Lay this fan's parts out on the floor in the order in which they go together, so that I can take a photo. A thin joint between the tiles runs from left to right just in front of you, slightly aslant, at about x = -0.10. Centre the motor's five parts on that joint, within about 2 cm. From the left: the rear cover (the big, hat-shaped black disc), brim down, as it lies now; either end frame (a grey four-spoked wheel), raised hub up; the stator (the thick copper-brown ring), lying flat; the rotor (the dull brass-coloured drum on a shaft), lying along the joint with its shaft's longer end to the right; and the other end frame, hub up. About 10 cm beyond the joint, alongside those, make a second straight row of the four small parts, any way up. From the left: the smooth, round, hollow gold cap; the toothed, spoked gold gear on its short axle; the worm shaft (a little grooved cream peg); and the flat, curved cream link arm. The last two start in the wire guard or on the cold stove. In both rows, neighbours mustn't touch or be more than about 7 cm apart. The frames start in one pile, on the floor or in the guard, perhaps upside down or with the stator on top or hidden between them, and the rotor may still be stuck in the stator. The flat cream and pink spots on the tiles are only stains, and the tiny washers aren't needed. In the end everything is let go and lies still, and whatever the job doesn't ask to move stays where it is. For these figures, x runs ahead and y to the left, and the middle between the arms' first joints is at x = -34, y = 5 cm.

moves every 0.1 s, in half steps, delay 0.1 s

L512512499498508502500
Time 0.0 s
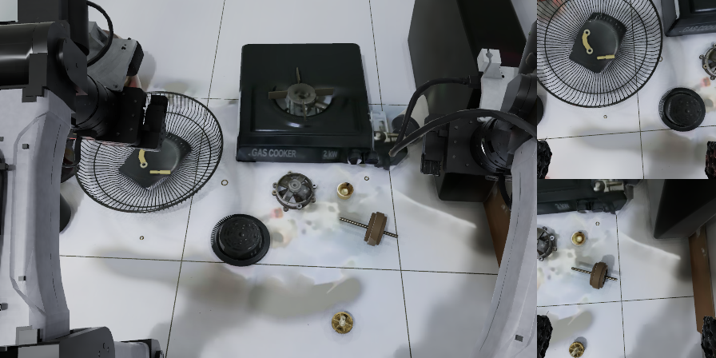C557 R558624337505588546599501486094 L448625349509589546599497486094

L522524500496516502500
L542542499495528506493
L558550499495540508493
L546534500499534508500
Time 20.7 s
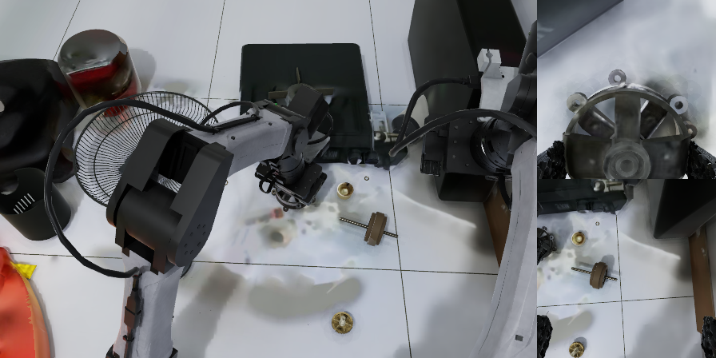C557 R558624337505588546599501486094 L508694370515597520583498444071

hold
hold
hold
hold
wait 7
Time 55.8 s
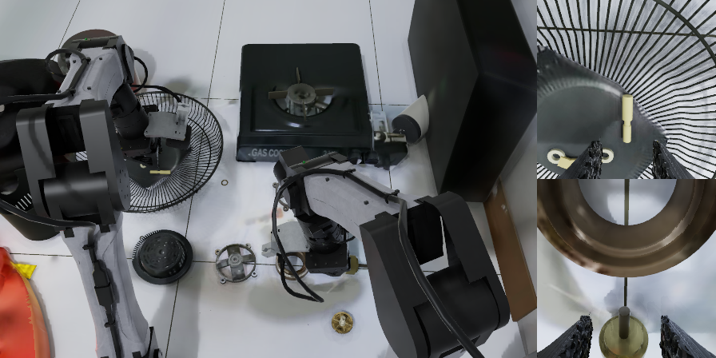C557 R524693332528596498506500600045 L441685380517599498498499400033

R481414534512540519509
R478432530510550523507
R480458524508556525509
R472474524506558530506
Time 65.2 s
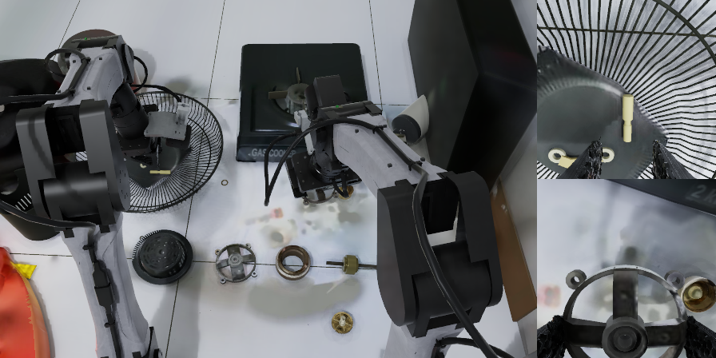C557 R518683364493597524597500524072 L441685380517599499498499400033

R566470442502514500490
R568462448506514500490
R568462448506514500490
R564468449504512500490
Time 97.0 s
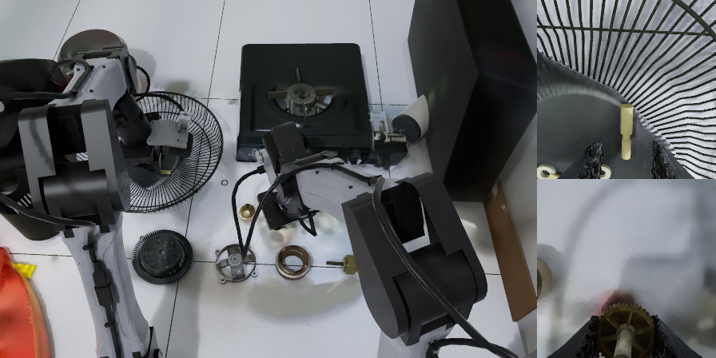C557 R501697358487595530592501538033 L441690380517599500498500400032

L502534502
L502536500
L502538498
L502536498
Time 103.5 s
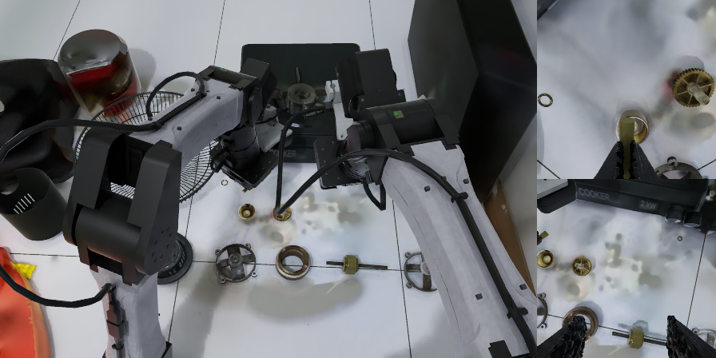C557 R525643349495588547599499513052 L489682363510599505579495439007

R561418461512520497500 L550462504518454497494
R561418459512520497500 L551462506516452495494
R559420459510520497500 L549464506516452495494
R559420459510520497500 L553466508516452495494
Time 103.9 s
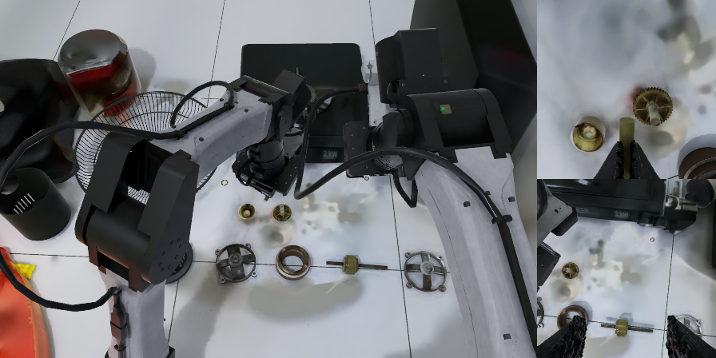C557 R532633346499586551600499504052 L497682360507599507588497452007

R559420457510518497500 L555468512516454495494
R557424455510518497500 L557472515516454495494
R556426453510516497500 L559484515514454497494
R554428453510514497500 L559494513512452497494
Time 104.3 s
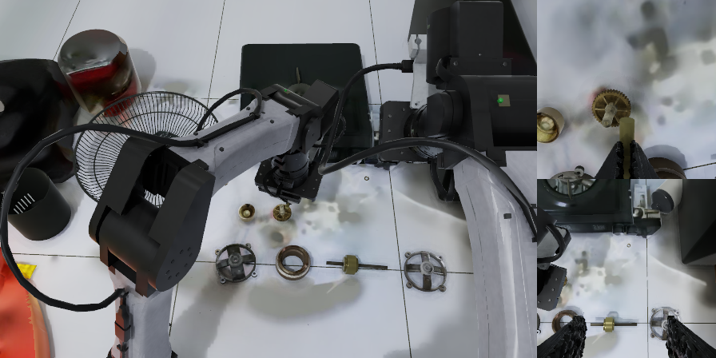C557 R541620342505583556600499492052 L506682357505599510595498470007

R553430456510514497500 L557498513512454497494
R553444456510512499500 L544512518514462495494
R547462460506508500500 L530520526514470495494
R539476465504504502500 L518526529514478495494
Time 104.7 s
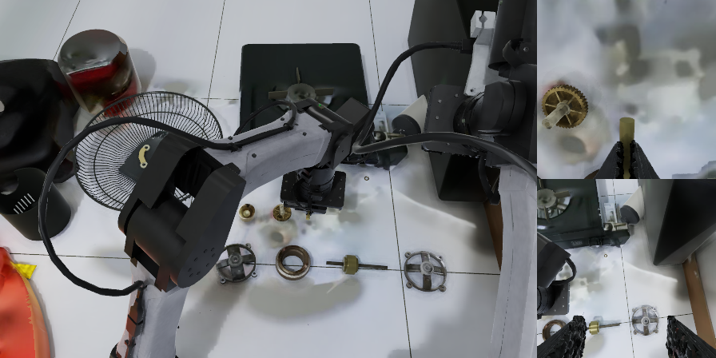C557 R552609337514579560598499479052 L514687354502599511599500486007

R526476472506500500500 L512530525512484497494
R510482481506496500500 L508516521510490497494
R507490485506494500500 L508508523512494497494
R509494485506496500500 L508504523512496497494
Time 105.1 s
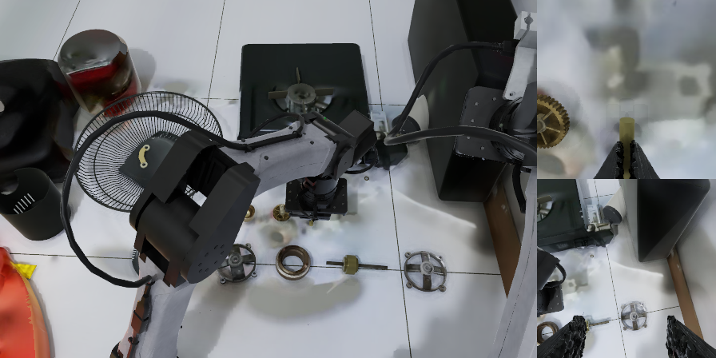C557 R558607333516578560597500474052 L515693355501599512600499494007

R511494485508496499500 L506506522510496497494
R509496485508496499500 L504506520510498497494
R505496486508494499500 L502506520508498497494
R505496490508494497500 L502504520508498499494
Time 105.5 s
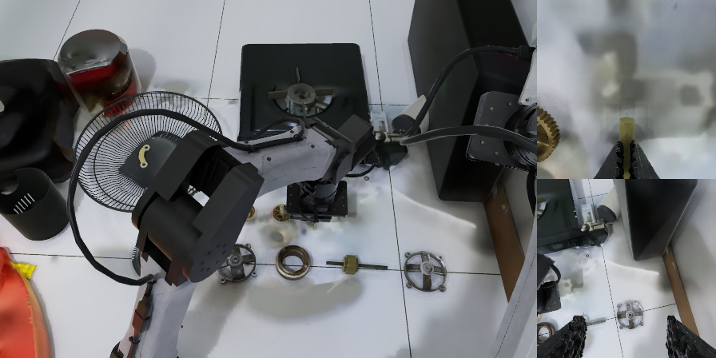C557 R562607331517578560596501472052 L516696355502599513600499494007

R505496492510494497500 L504502522510498499494
R503498492508494497500 L504500522508498499494
R500494496510494497500 L502496520508498499494
R496490500510494495500 L502492520508498499494
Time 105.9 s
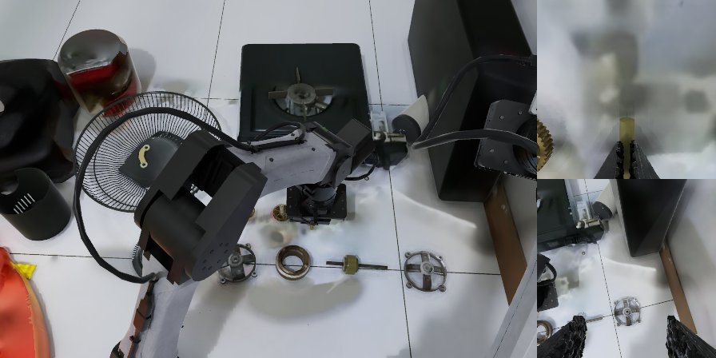C557 R564608329517579559595501470052 L516698355502599513600499494007

R492490503510492495500 L502492520508498499494
R494488502510494495500 L501492518508498499494
R494488502510494495500 L501492518508498499494
R494488502510494495500 L501492516506498500494
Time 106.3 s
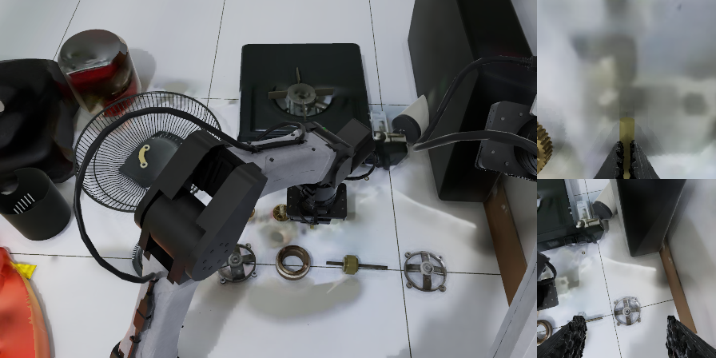C557 R564608329517579559596501470052 L516698356502599514600499494007

R494488502510494495500 L499492514
R494488502510494495500 L499492514
R494488504510494495500 L499492514
R496492504508494497500 L499492514
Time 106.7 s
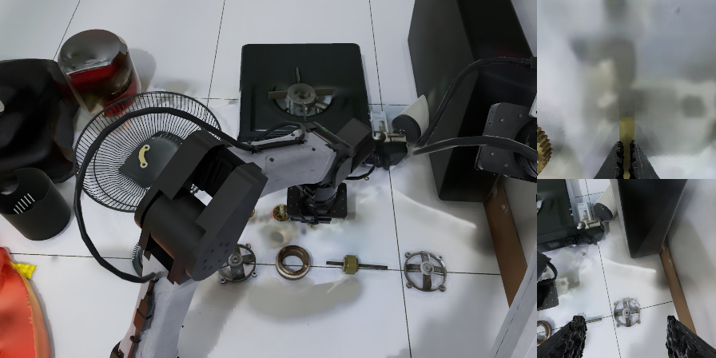C557 R563607329518577561596501472052 L516698356502599514600499494007

R500496506 L499492514
R500500506 L499492514
R502500504 L499492512
R502500504 L501492512
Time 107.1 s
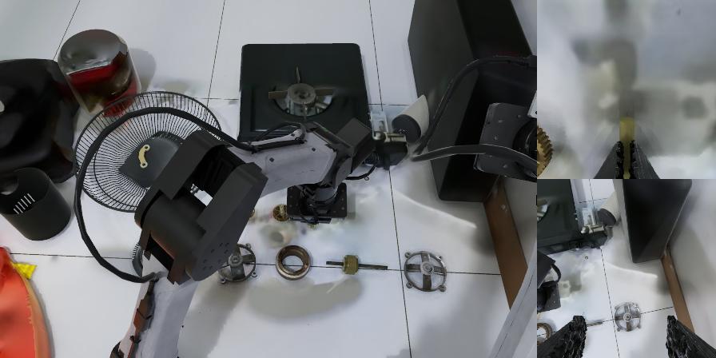C557 R562607329517576563596501474052 L516698356502599515600499494007

R502500504 L501492510
R504500504 L503492510
R504500504 L503492510
R504500504 L503492510
R504500504 L503492510
R504500504 L503492510
R502500502 L503492508
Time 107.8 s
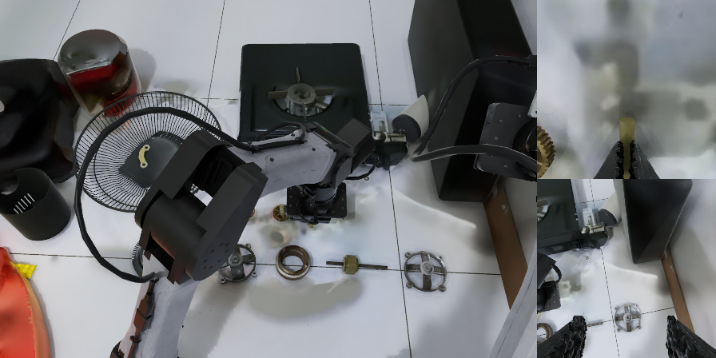C557 R563606329517576563596501474052 L516698356501599515600500495007

R502502502 L505492508
L504494506
L502494504
L502496504
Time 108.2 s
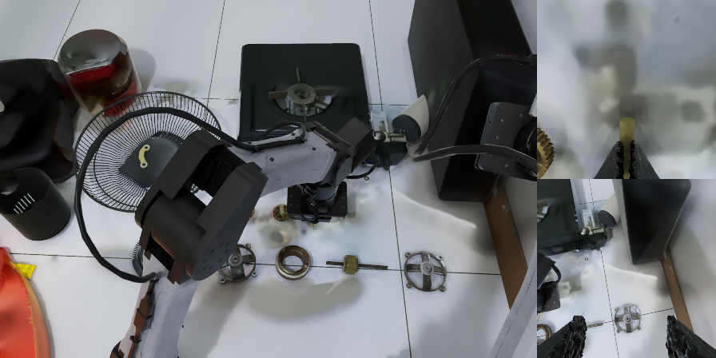C557 R563606329517575564596501474052 L516697357502599516600499495007

L502496504
L502496504
L502496504
L502496504
L502496502
L502496502
L502496502
L502496502
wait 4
L500498500500500500520
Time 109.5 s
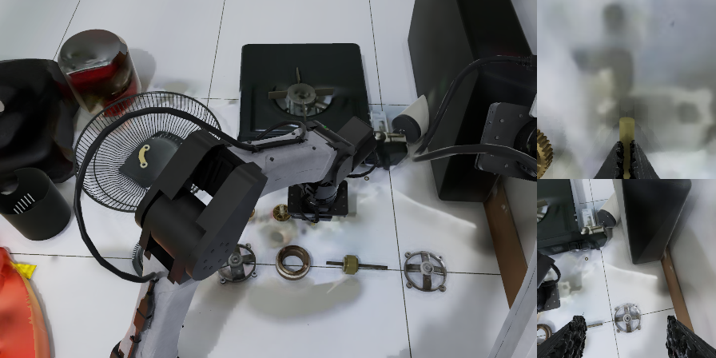C557 R563607329517576563596501474052 L516697357502599516600499495006

L500498500500500500520
L500498500500500500516
L500496500
L498476498
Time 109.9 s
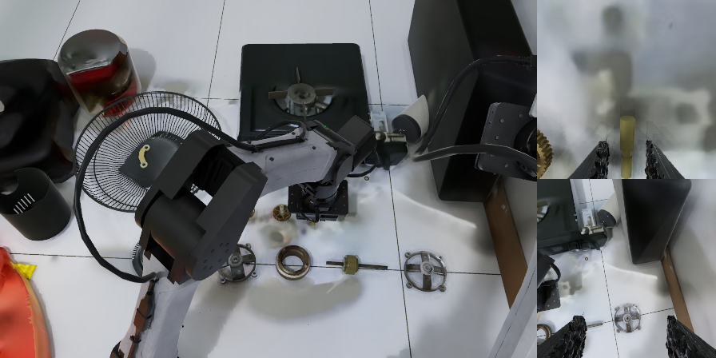C557 R563607329517576563596501474052 L517697357502599516600499495025

L498458498
L484422501
L464390501
L436396505
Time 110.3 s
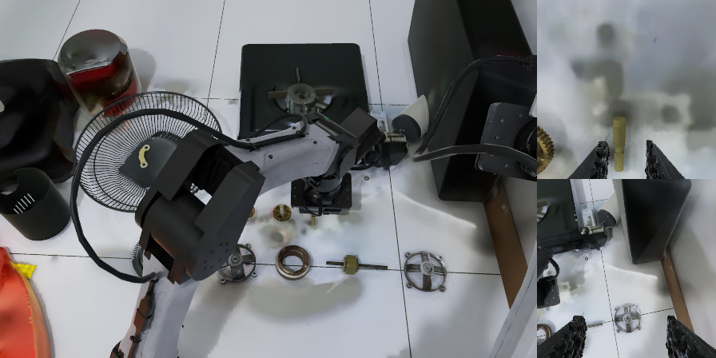C557 R563607329517575563596501474052 L518692359503598517600498495025

L413410511498498500500
L400436510
L402458506494502502500
L406472502494506502500
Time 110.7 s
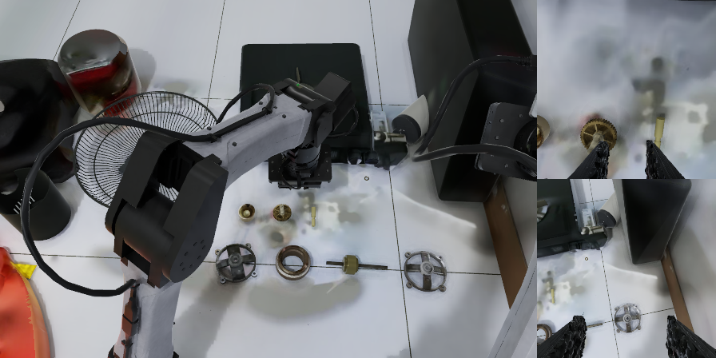C557 R563607329517575563596501474052 L506680365502598520600498500025

L408476500494508500500
L408480500494508500500
L412480501494508498500
L416480501494508497500
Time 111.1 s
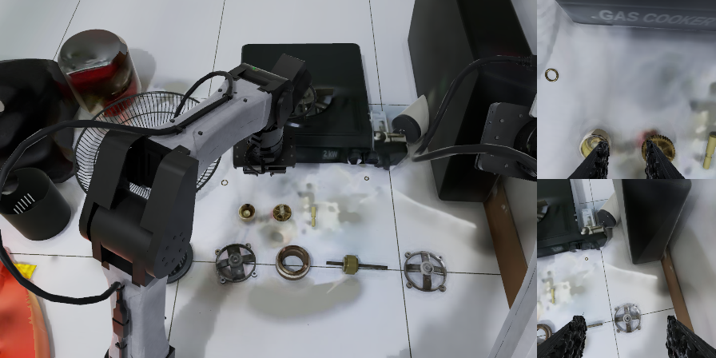C557 R563607329517575563596501474052 L491678371499598520600500502025

L418482499494508497500
L418484499494508497500
L420484499496510494500
L422486500496510494500
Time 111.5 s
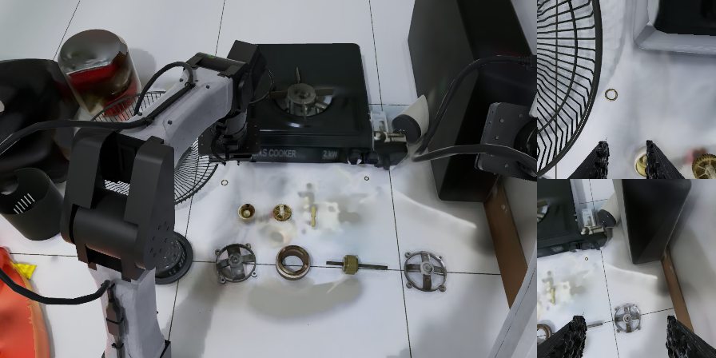C557 R563607329517575563596501474052 L476677376498598519600501505025

L424484502496510494500
L426484504498510494500
L428484508497510492500
L429484516499508492500
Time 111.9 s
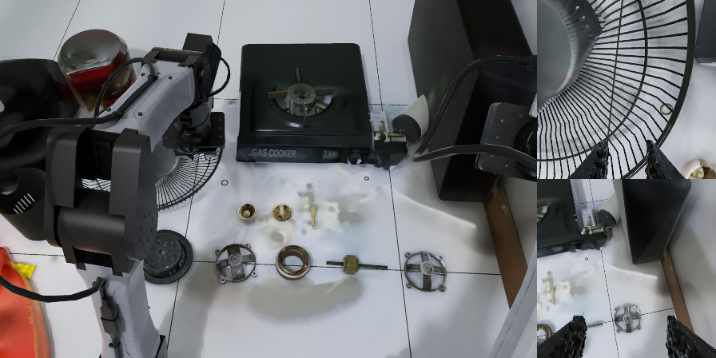C557 R563607329517575563596501474052 L459677379497598518600502506025

L431488518497508492500
L431500518495510492508
L433510516493510493509
L433512514491510493505
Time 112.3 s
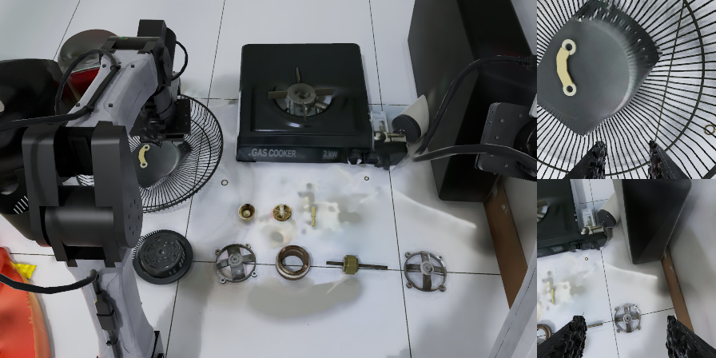C557 R563607329517575563596501474052 L447675384496598521600502508031

L437514515493508493507
L447514514495508492506
L459518509495510490500
L470516506495510490500
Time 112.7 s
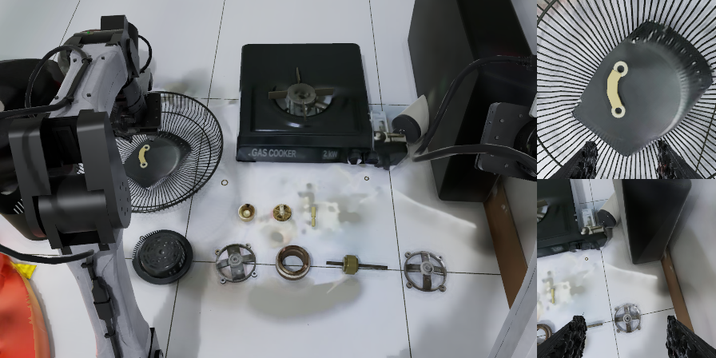C557 R563607329517575563596501474052 L434676388495598520600503509039

L488522505495510490500
L500526500495508490500
L510528499495508490500
L510526499497508490500
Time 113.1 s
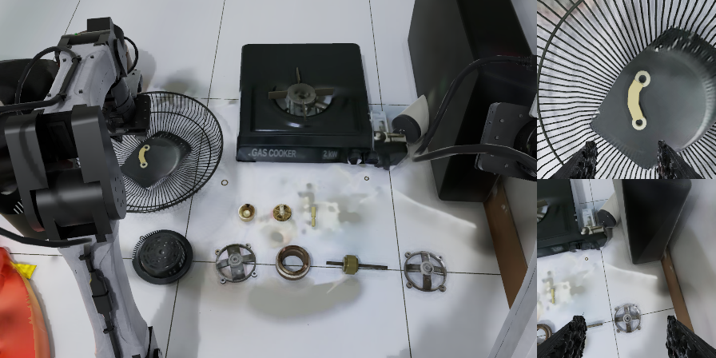C557 R563607329517575563596501474052 L429680390496598518600503507039

L510526499497506490500
L510526501499506490500
L508530501499506492500
L508530499499506492500
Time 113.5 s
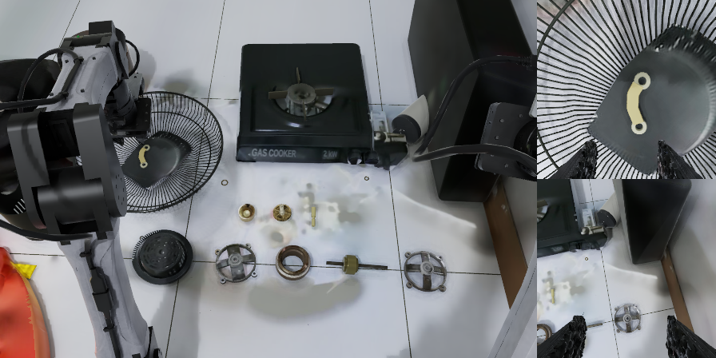C557 R563607329517575563596501474052 L429681390496598518600503507039

L510528495499504490500
L509526493497504490500
L509522493497504490500
L511520493497504490500
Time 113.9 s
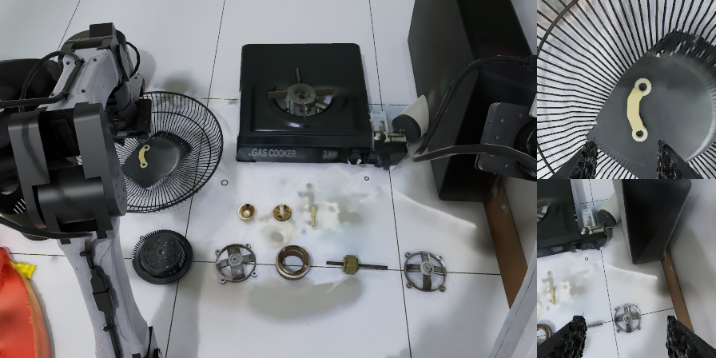C557 R563607329517575563596501474052 L429682391496598518600503507039

L511518493497504490500
L511518491497504490500
L511518491497504490500
L511518491497504490500
L511518491497504490500
L511518491497504490500
L509516493497504492500
L508508497500504494500
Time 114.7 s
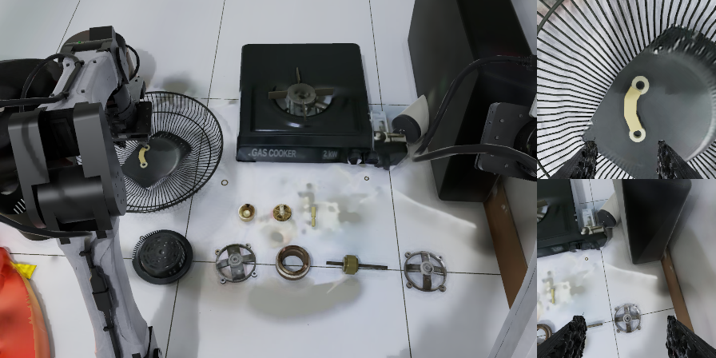C557 R563607329517575563596501474052 L430684390498598517600501506039

L504504500
L504504500
L502504498
L502504498
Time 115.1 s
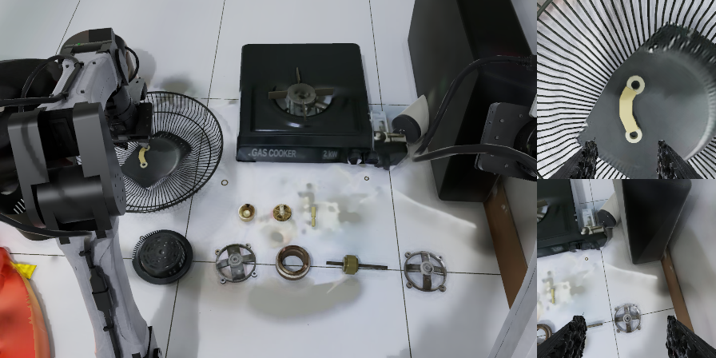C557 R563607329517575563596501474052 L430685390500598518600499505039

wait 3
L498516502
L497530506
L497528506
L497532508
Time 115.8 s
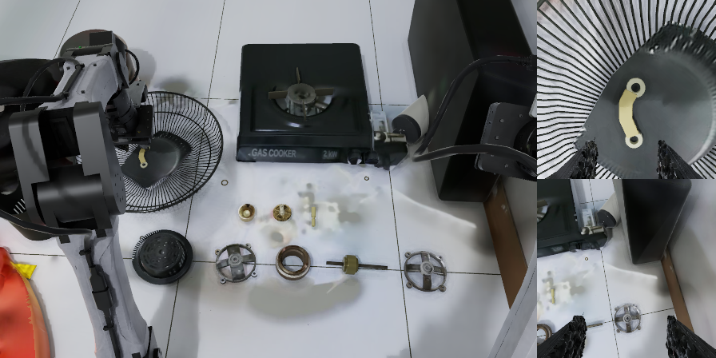C557 R563607329517575563596501474052 L430687390501599517600498505039

L499528510
L499526510
L499524508
L499520508
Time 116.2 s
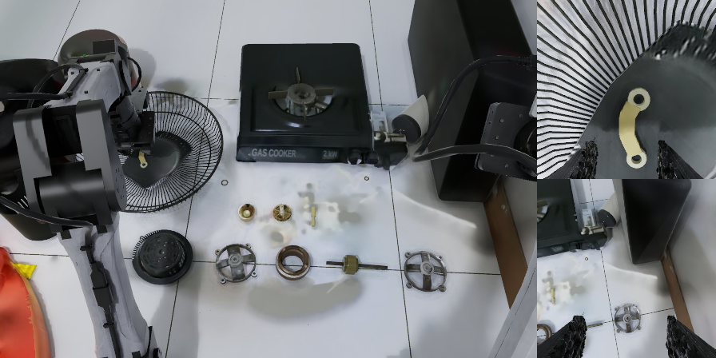C557 R563607329517575563596501474052 L430692391501599517600498505039

L499516508
L498514506
L498514504
L500514502
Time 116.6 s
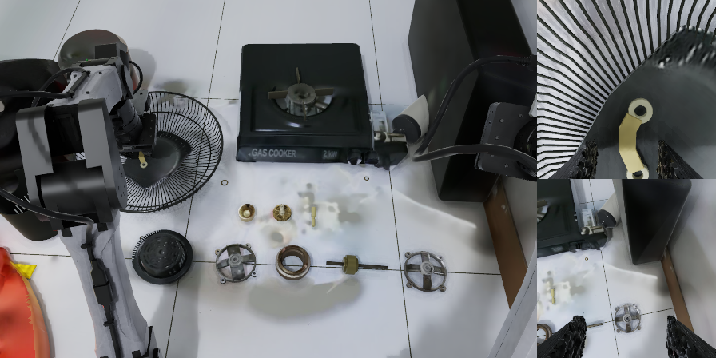C557 R563607329517575563596501474052 L430694392501598517600498504039

L500516502
L500512502
L500508502
L500506502
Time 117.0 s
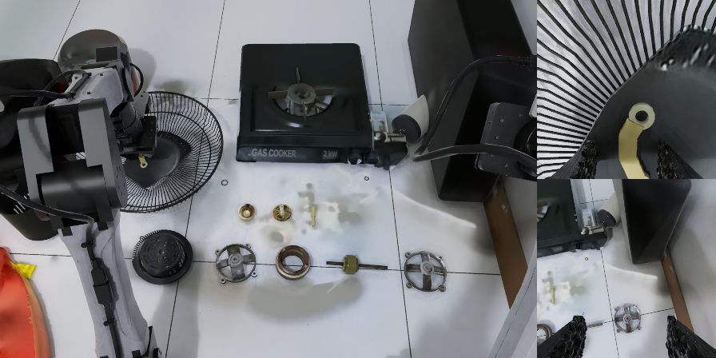C557 R563607329517575563596501474052 L430695392501598517600498504039

L500506502
L500506502
L500506502
L500506502
L500506502
L500506500
L500506498
L500506498
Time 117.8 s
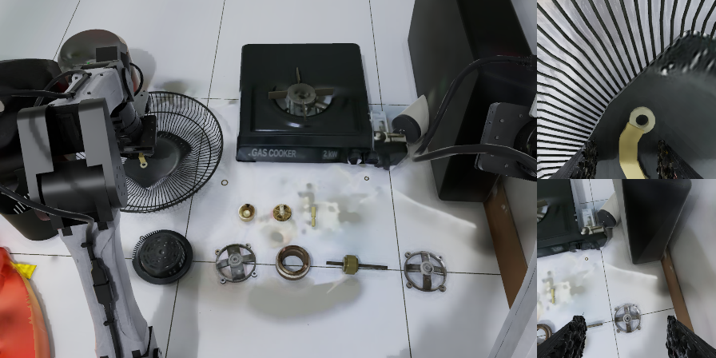C557 R563607329517575563596501474052 L430695393501598518600498504039

L500506498
L500506498
L500506498496500500461
L500506498496500500461
L502506496496500500482
L503504494496500500487
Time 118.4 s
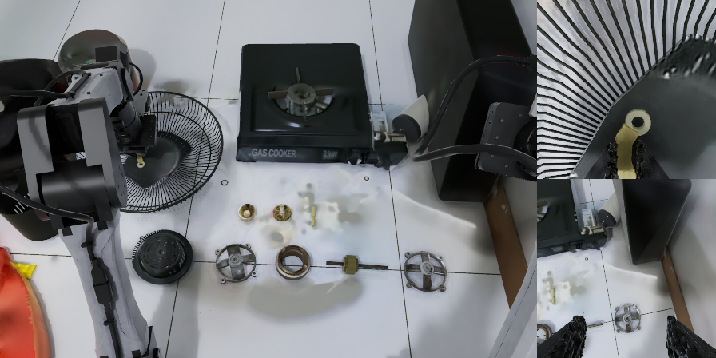C557 R563607329517575563596501474052 L429696393500598519600499505014

L503506494496500500487
L503506494496500500487
L503506494
L503506494
L503506494
L503506494
L503504494
L502504494
L502504494
L502504494
L503504494
L503468494
L503430494500500500490
L521396488
L541366483
L562370473506502502490
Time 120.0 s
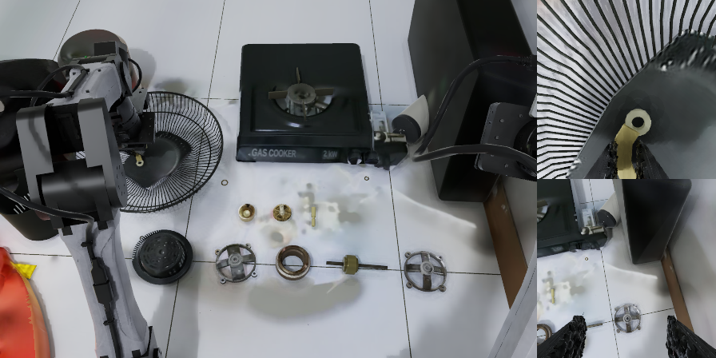C557 R563607329517575563596501474052 L430692392501599516600498505014

L584376469508502501490
L586394469508502501490
L581414463506498502490
L577428458504496502490
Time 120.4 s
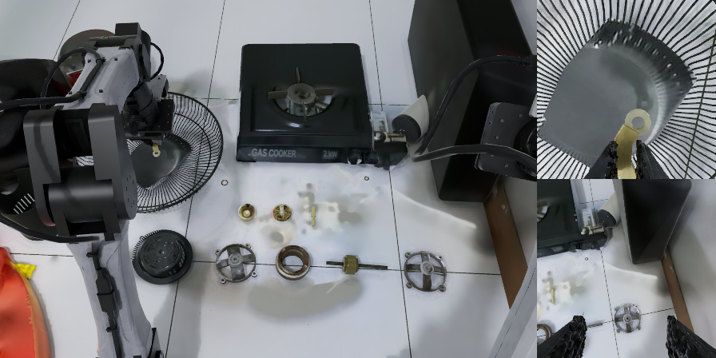C557 R563607329517575563596501474052 L442681389502599516600498500014

L573430456504494504490
L577428458506496503490
L575426460508496503490
L571428460506494503490
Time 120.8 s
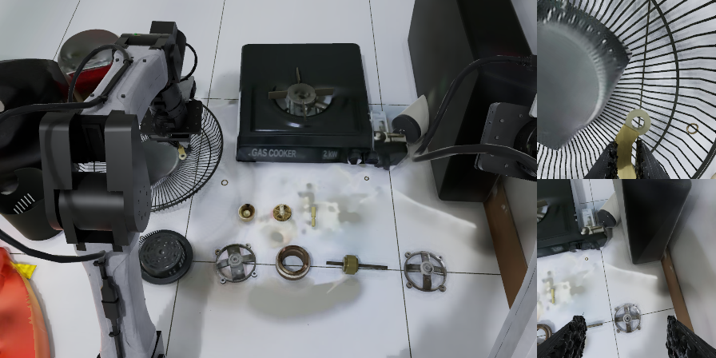C557 R563607329517575563596501474052 L456678385504599515600496499014

L569440458506494503490
L571452458506494505490
L571458460508494505490
L571464460508494505490
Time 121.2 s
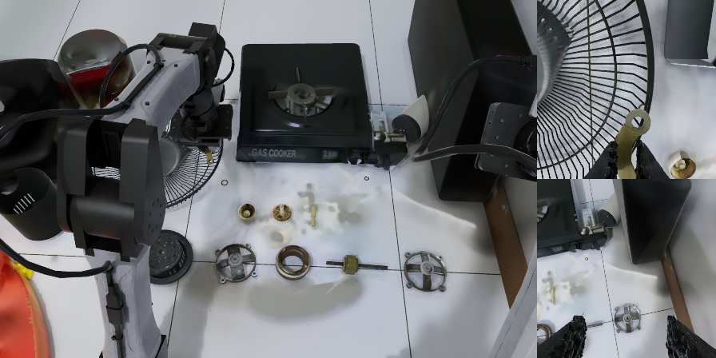C557 R563607329517575563596501474052 L470676380504599513600496497014

L569466462510492503490
L567466466512492503490
L570464470514492501490
L574462476518494501490
